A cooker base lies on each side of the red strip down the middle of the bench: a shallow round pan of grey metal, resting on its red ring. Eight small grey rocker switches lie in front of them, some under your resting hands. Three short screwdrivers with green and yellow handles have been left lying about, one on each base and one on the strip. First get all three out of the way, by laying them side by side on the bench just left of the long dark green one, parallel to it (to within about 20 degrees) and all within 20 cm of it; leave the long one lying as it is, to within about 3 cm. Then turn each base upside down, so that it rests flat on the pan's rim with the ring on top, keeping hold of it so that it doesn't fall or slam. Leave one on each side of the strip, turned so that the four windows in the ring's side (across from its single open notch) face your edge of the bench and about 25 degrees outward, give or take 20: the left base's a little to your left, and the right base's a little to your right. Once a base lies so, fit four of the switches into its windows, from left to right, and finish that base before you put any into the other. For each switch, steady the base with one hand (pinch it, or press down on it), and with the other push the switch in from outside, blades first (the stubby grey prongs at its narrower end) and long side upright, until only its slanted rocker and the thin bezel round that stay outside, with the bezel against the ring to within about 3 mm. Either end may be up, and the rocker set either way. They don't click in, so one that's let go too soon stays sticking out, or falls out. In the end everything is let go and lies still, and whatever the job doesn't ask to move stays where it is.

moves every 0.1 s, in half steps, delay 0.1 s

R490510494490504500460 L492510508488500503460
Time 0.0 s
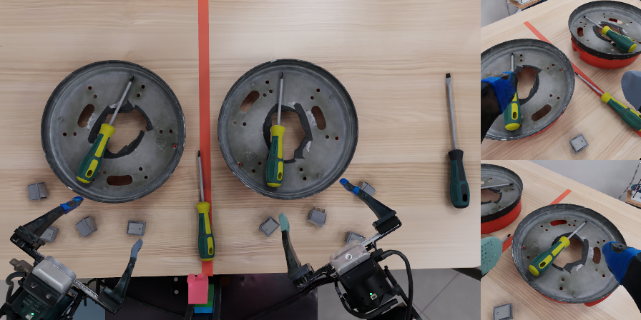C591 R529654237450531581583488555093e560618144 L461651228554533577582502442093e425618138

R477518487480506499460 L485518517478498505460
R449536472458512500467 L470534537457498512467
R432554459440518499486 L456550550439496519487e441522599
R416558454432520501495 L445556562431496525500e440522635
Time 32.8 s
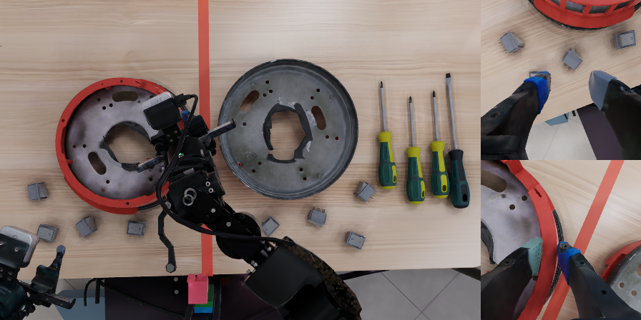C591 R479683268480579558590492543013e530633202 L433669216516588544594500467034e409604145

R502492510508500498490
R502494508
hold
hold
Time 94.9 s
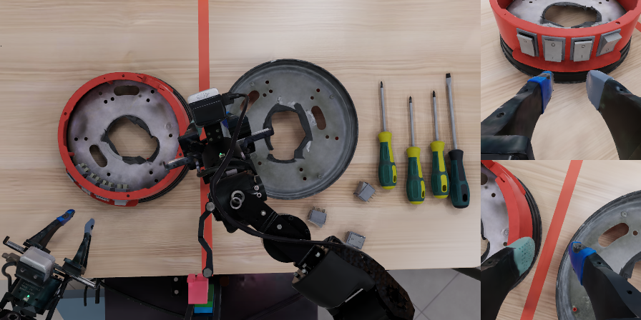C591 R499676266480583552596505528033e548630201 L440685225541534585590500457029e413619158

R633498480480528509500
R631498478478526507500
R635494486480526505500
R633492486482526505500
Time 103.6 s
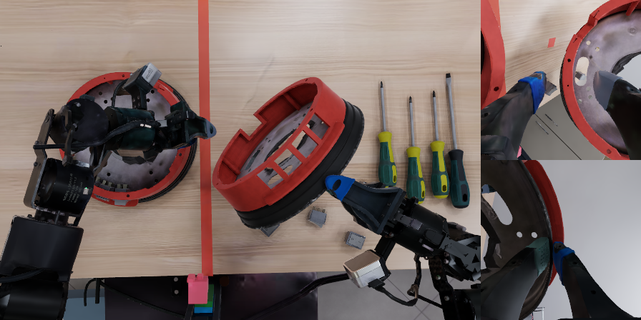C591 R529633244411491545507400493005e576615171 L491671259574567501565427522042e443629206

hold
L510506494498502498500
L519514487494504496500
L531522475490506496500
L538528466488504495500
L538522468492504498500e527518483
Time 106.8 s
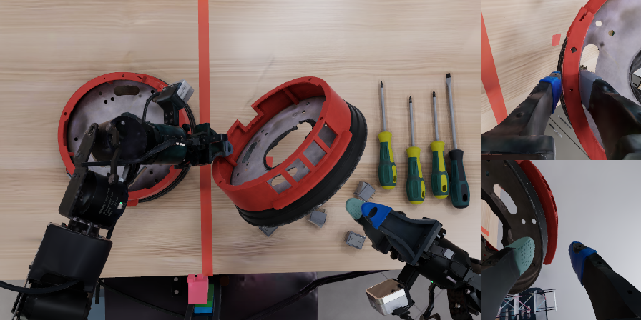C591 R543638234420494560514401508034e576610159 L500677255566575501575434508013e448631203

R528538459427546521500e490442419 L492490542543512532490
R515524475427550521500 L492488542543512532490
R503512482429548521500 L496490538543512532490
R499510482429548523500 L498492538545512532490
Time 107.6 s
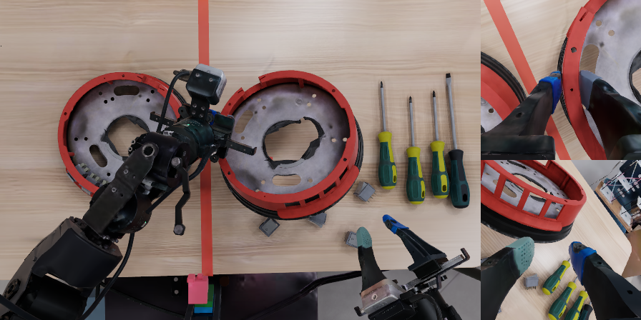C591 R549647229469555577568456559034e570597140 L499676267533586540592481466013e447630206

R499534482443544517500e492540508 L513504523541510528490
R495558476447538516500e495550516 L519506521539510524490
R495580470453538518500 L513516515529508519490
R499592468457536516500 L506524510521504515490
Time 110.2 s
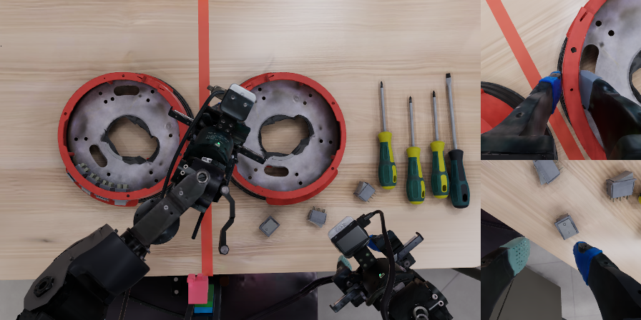C591 R555681211500600506566495575042e578608163 L501686272520578559590510457013e453631204

R527528521468436460500 L496516490
R515520525479454471500 L494514490
R497514524489472485500e488520547 L494512492e492494508
R495506516496486496500e499502530 L494510494e492494508
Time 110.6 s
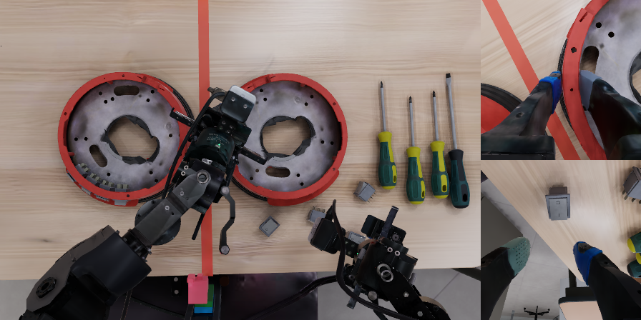C591 R559685212523597491537500593042e577614174 L502687271521577560590509457013e453631204

R498500510500494498500 L492510496
R502496510 L490510496
R498500504 L490510496
L492508496
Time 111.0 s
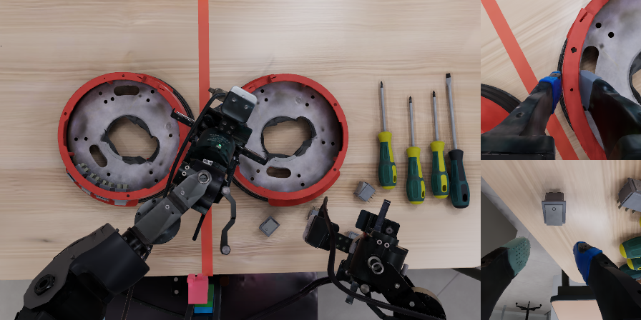C591 R559686213524597491535501594042e576615177 L502687271522577560590509456013e453630205

L494508496
L494506498
L496504498
L496504498
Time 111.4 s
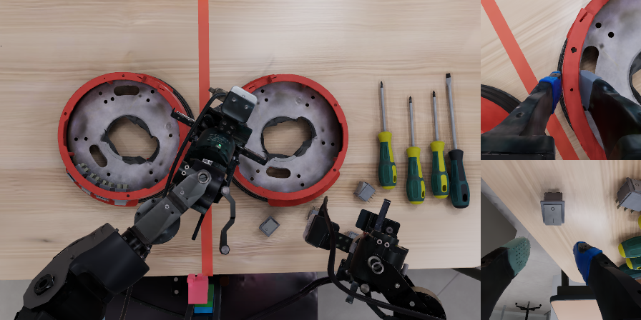C591 R559686213524597491534500594042e576615177 L502687271522577560589509456013e453630205

L496504498
L496504498
L496504498
L496502500
L496502500
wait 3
R500510500
R500520500
R498536500
R496548498500500504500e495506514
R496544496e497502518
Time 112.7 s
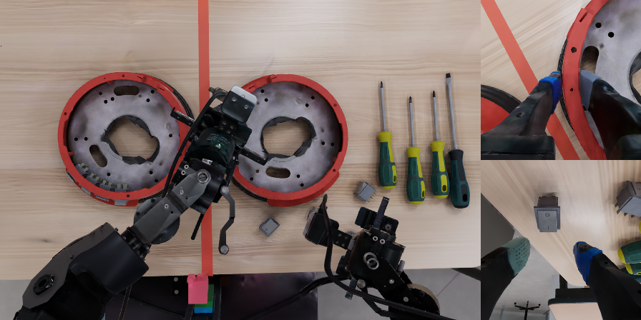C591 R559692213523597491534501594042e575617177 L502687271522577560589509456013e453630205

R504530502
R506518508
R498514504
R496508500502500500460
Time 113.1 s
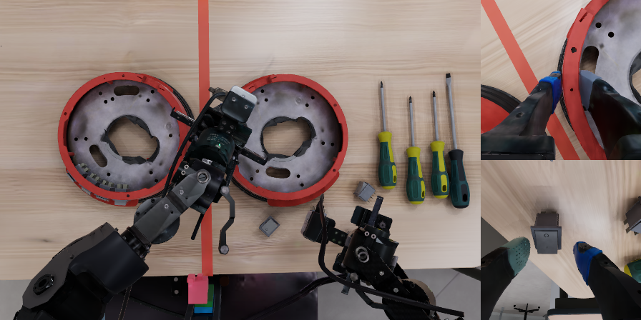C591 R560696214523597491534500594042e574617179 L502687271522577560589509456013e453630205

R498502500502500500460e504494506
R498500498500502502472e504494506
R496500498500502502477
R496502498500502502477
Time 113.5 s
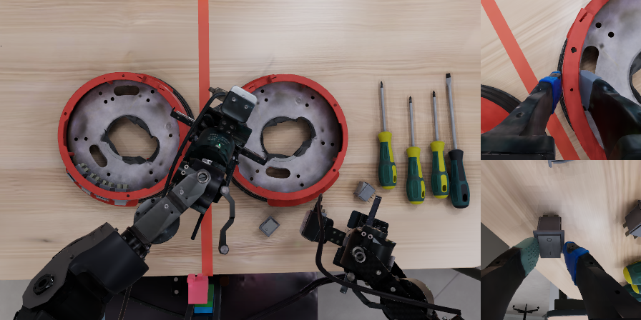C591 R560697214524597492534499594024e575617180 L502687271522577560589509456013e453630205

R498502498500500502477
R498488498502502502490 L498504498
R496476500504504504490 L498506496
R486446501514512511490 L496508494
R480420505525522519490 L496512492
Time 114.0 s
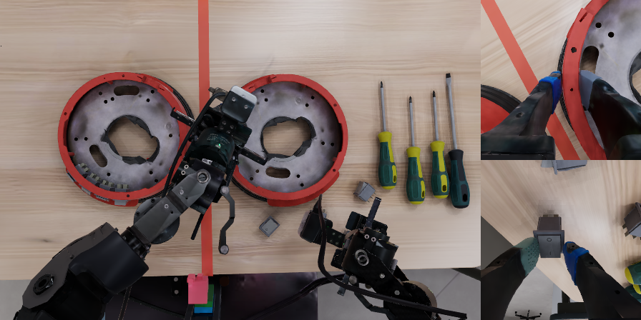C591 R557692214517598495539497592024e577613178 L502687271522577560589509456013e453630205

R466424504539532530490 L496512492
R460440500544538534490 L496510492
R454466490546542538490 L496510492
R449484486546544542490 L496510492
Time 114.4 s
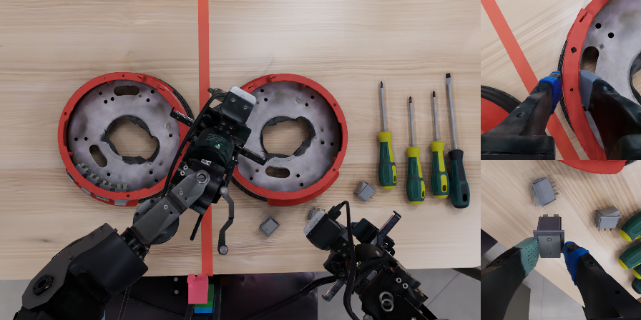C591 R546679221494595531567481572024e583602173 L502687271522576560589509456013e453630205

R445494477544544544490 L496510492
R441496479546548546490 L496510492
R435510483548550550490 L496510490
R435528485546550552490 L496510490
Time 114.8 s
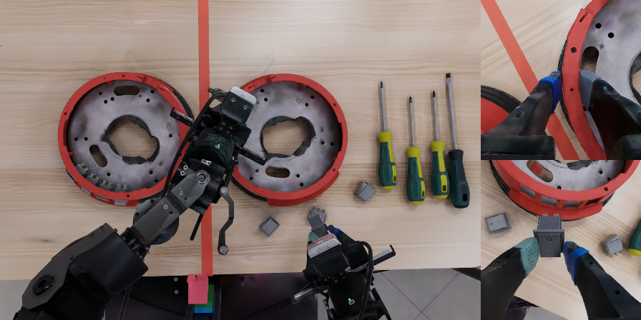C591 R535675222481570569590485540024e579605164 L502687271522576560589509456013e453630205

R444552493536544544490 L496510492
R452564506530538535490 L498510492
R467548518517522521490e415568470 L498510492
R479526523506512510490e450538490 L498510492
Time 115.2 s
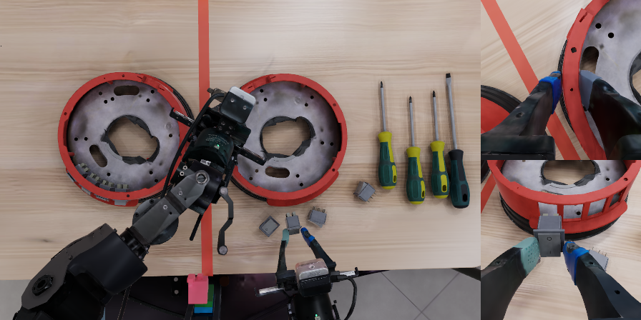C591 R527686221485550585599502517024e565619152 L502687271522576561589509456013e452631205

R495504520504506502490 L498510492
R498500508 L498510492
L498510492
L498510492
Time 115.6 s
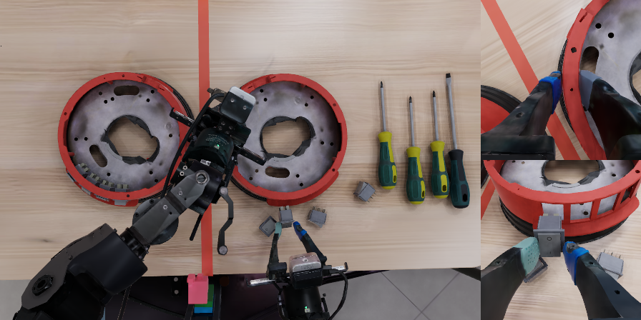C591 R526686223486549586599503514024e561623151 L502687271522576561589509456013e452631205

L498510492
L498510492
L498510490
L498510492
L498510492
R500502506 L498510492
R499502512496502500490 L498510492
R499502514 L498510492
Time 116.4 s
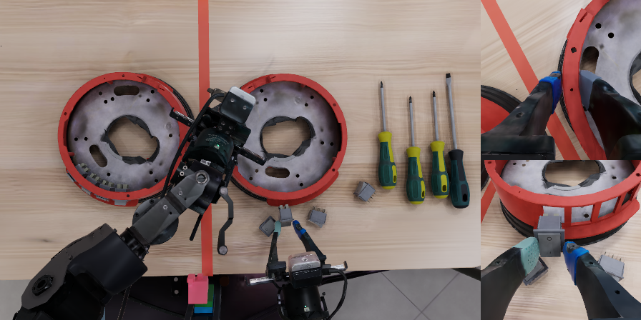C591 R526687224487550586599502514024e561623151 L502687271522576561589509456013e452631205

R499498512 L498510492
R500498510 L498510492
R500500510 L498510492
R498500510 L498510492
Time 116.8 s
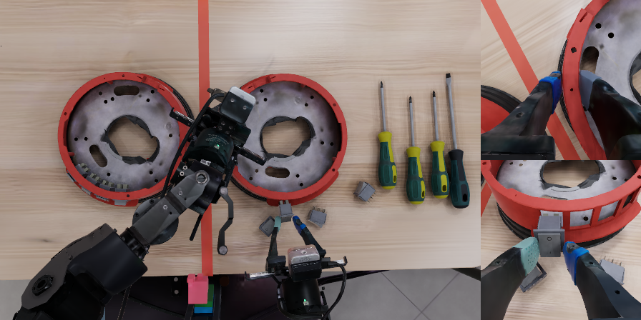C591 R526686226487550586599502514024e560624152 L502687271522576561589509456013e452631205

R498502508 L498510492
R494506506 L498510492
R492510504e484508495 L498510492
R496506506e486508495 L498510492
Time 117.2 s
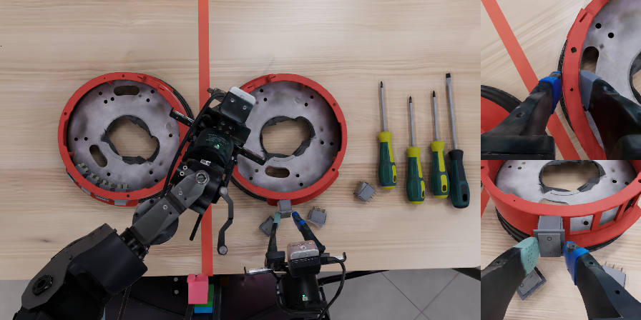C591 R525687228487549586599502514024e559625153 L502687271522576561589509456013e452631205

R500502506 L498510492
R504498502 L498510490
R510494502 L498510490
R510494502 L498510490
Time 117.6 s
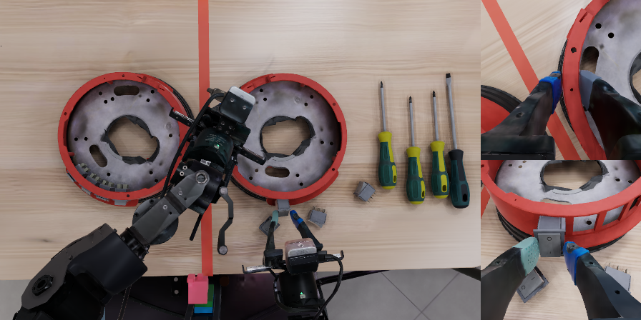C591 R525687228487550586599503513024e558626152 L502687272522576561589509456013e452631205

R510494504 L498510490
R508496504 L500510492
R506496506506504498490 L498510490
R504498510512510499490 L498510490
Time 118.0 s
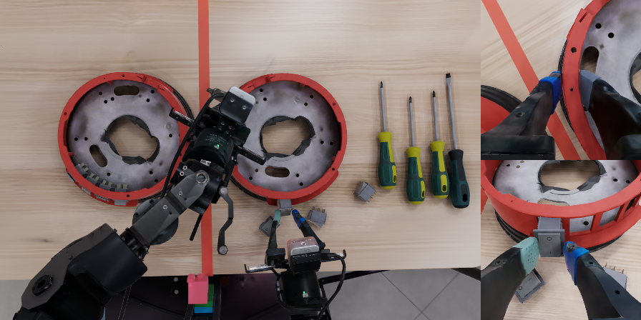C591 R526687228487550586599503513024e558626152 L502687272522576561589509456013e452631205

R499500512516514499490 L498510490
R497504514518516497490 L498510490
R497502512512512499490 L498510490
R497502512508510500490 L500510490
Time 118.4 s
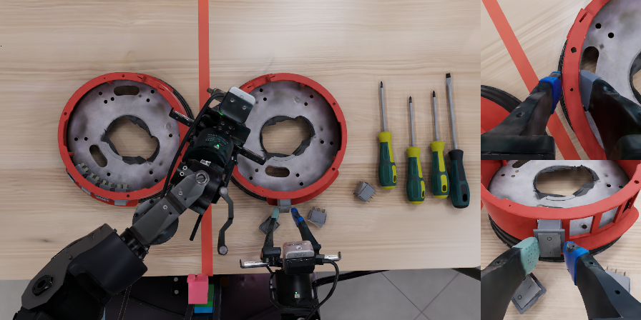C591 R525688230495542591600500505024e553629152 L502687272522576561589509456013e452631205

R497504514508508500490 L498510490
R495504514508508498490 L498510490
R498502510504506498490e474510499 L498510490
R500500504e482504495 L500510490
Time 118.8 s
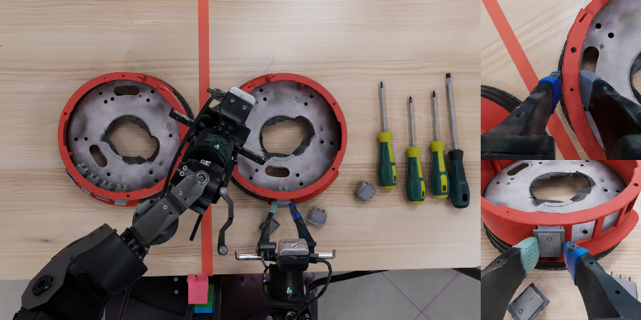C591 R525688232500537593600499500024e549631153 L502687272522576561589509456013e452631205

L500510490
L500510490
L500510490
L500510490
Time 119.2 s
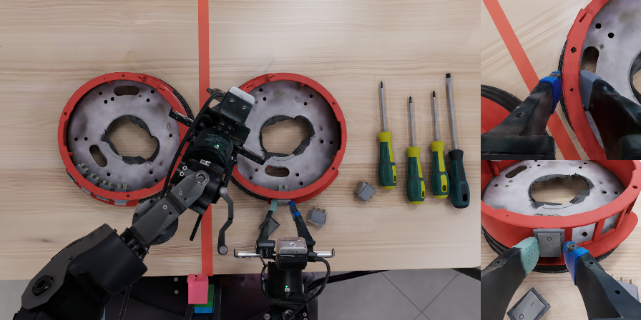C591 R525688232500537593600499500024e547631152 L502687272522576561589509456013e452631205

L500510490
L500510490
R500500500500500500514 L500510490
L500510490
R501498486 L500510490
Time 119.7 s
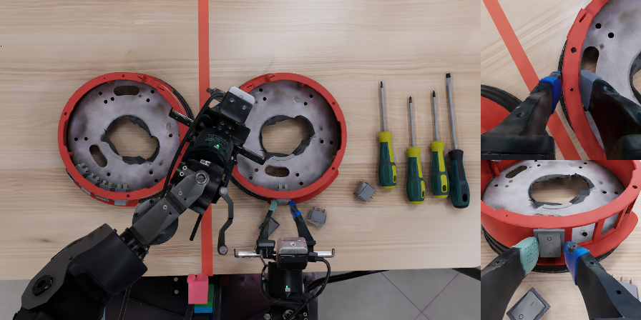C591 R525688233501537593600499500035e547631152 L502687272522576561589509456013e452631205

R501498470500500500492 L500510490
R499502468498498500491 L500510490
R501502476498498500494 L500510490
R498500490500500502478 L500510490
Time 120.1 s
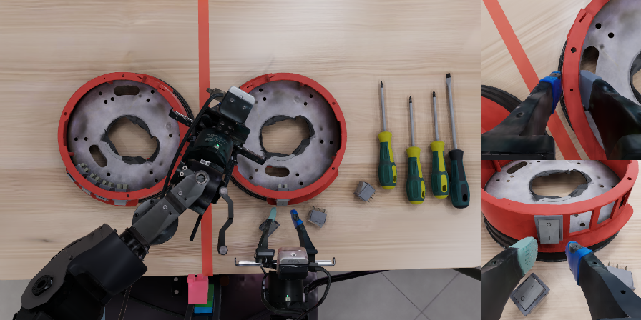C591 R525688228500537593600500500028e547630150 L502687272522576561589509456013e452631205

R500500496500500500478 L500510490
R500502506498500500489 L500510490
R499502514 L500510490
R499502516e490506502 L500510490
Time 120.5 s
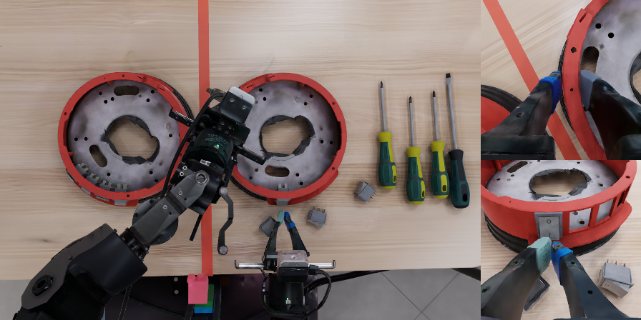C591 R525688228501538593600500500002e547630149 L502687272522576561589509456013e452631205

R499498518e488506501 L500510490
R497500512 L500510490
R496500510 L500510490
R496500508 L500510490
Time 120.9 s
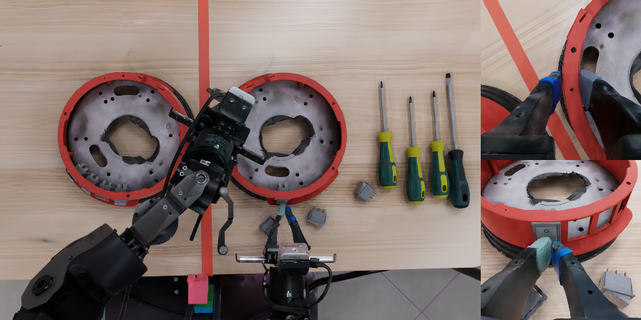C591 R525688231501537593600499499002e546630150 L502687272522576561589509456013e452631205

R498502506 L500510490
R498500494 L500510490
R497498484 L500510490
R499496476 L500510490
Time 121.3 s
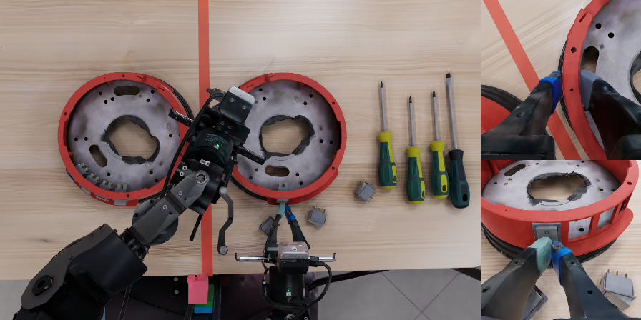C591 R525688230501537593600499499002e546630149 L501687272522576561589509456013e452631205

R501496474 L500510490
R520498467498508502540 L500510490
R538502462496516502540 L500510490
R562510461490528502533 L500510490
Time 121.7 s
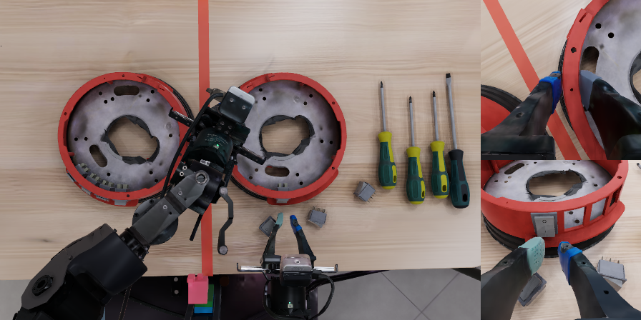C591 R529687225505537593600500495035e546628146 L501687272522576561589509456013e452631205

R576514463488534501513 L500510490
R561510475492528502500 L500510490
R541508482494518500500e485494485 L500510490
R516504493496510500500e486498491 L500510490
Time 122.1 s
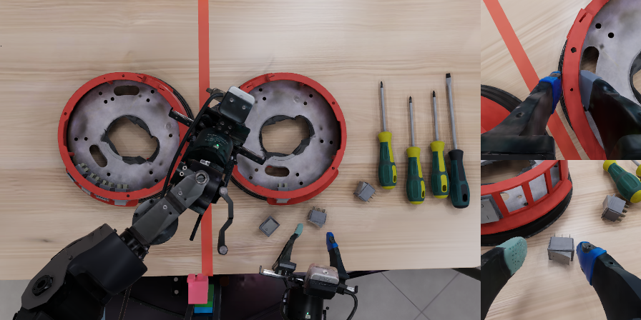C591 R541689220522542588597499476047e545626143 L501687272522576561589509456013e452631205

R504502496 L500510490
R496500498 L500510490
R496502498 L500510490
R496502498 L500510490
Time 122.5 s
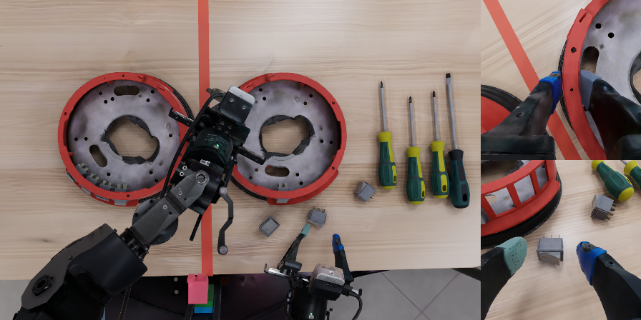C591 R542689220524543587597499474047e544626142 L501687272522576561589509456013e452631205

R498502498 L500510490
L500510490
L500510490
L500510490
L500510490
L500510490
R500508504 L500510490
R502518508 L500510490
R503532516 L500510490
R503538526 L500510490
R503534528504502502500 L500510490
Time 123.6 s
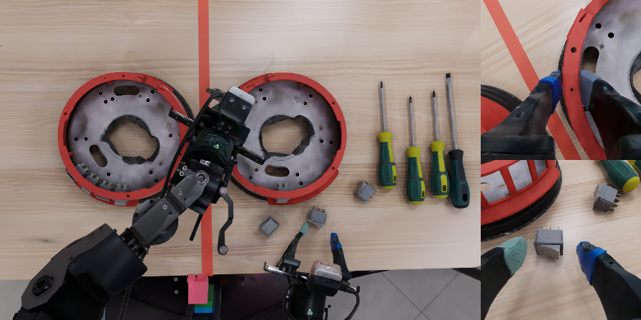C591 R543695221523544586597498475047e543628145 L501687272522576561589509456013e452631205

R501526526 L500510490
R501516518 L500510490
R501510514 L500510490
R502504510502502500460 L500510490
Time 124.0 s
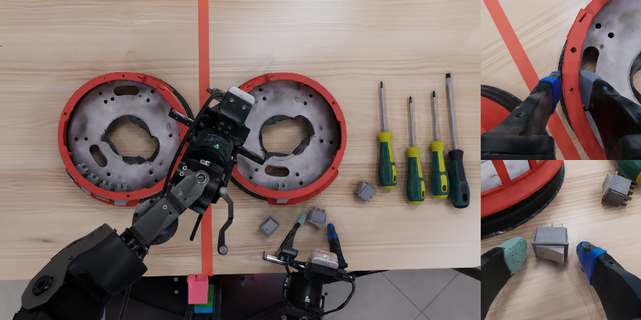C591 R542699223523544587597499475047e541631149 L501687272522576561589509456013e452631205

R502500506502502500460 L500510490
R502498504502502500466 L500510490
R504498504500502500471 L500510490
R504498504500502500471 L500510490
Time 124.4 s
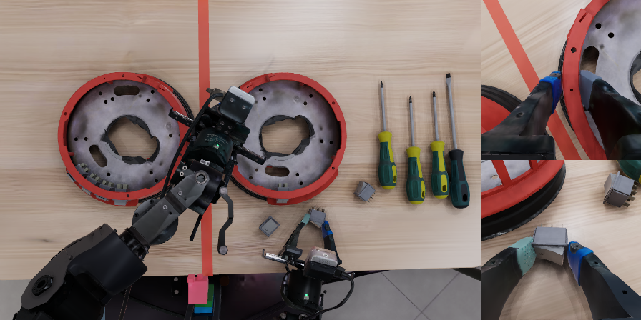C591 R542699224523544587597500474030e541632150 L501687272522576561589509456013e452631205

R504498502502500500471 L500510490
R502488502500500500490 L500510490
R502478500 L500510490
R508448492482500505490 L500510490
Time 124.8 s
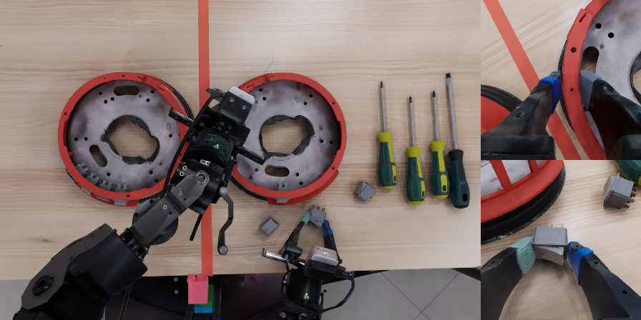C591 R542697225524543587596501473030e543630148 L501687272522576561589509456013e452631205

R517428481464498508490e572442451 L500510490
R525424473445496513490 L500510490
R530442461427494519490 L500510490
R534460462421492518490 L500510490
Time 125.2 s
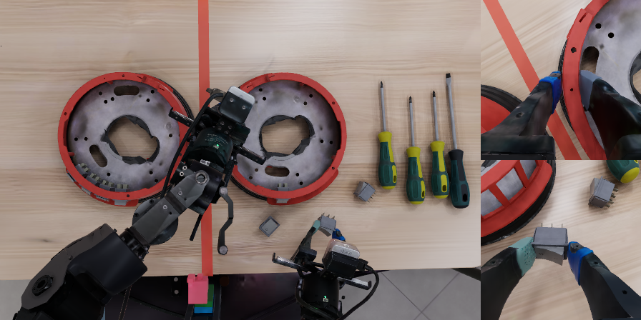C591 R546688219518576562596501471030e555622145 L501687272522576561589509456013e452631205

R538476468417490518490e572482553 L500510490
R541488474417492518490e551504572 L500510490
R543488482417496520490 L500510490
R544516492427496517490 L500510490
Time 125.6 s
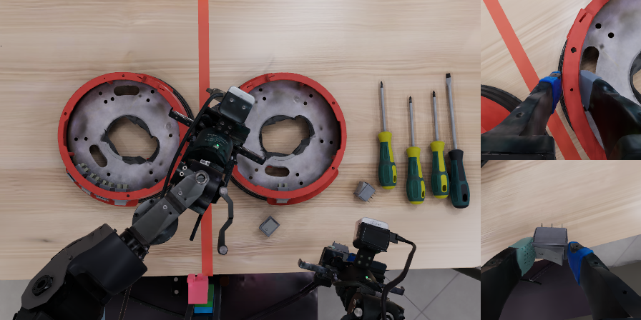C591 R550687207499600503597501474030e567620156 L501687272522576561589509456013e452631205

R548542500437496511490 L500510490
R530558499456498508490 L500510490
R518556511476500505490 L500510490
R501538512490500504490e496508542 L500510490
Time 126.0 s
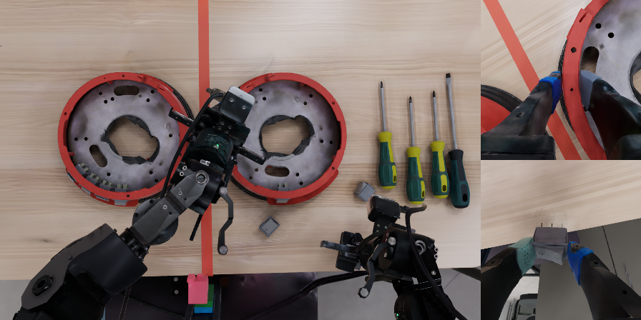C591 R558696205494595470597499477030e569623171 L501687272522576561589509456013e452631205

R496520508e507496526 L500510490
R502506508502500500519 L500510490
R506506504504500498519 L500510490
R504506502502500498516 L500510490
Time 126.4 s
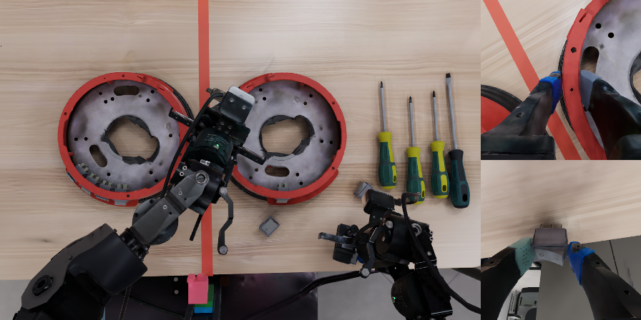C591 R557699207493595470597500476045e569624175 L501687272522576561589509456013e452631205

L500510490
R500492496e518482507 L500510490
R500482496500496500500e524476507 L500510490
R512468501502474496494 L500510490
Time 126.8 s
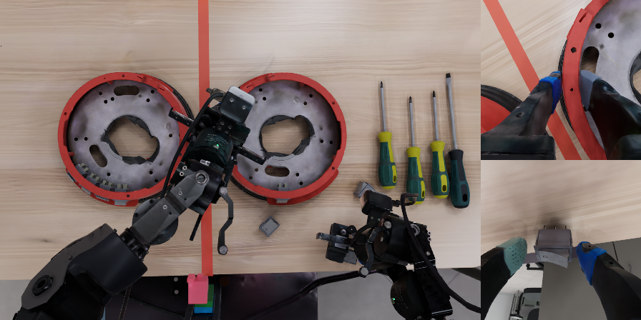C591 R555698205491594468597501477047e571622176 L501687272522576561589509456013e452631205

R512462505504458498494 L500510490
R506468498502432500500 L500510490
R506474500504416498500 L500510490
R504478500504410500500e521468523 L500510490
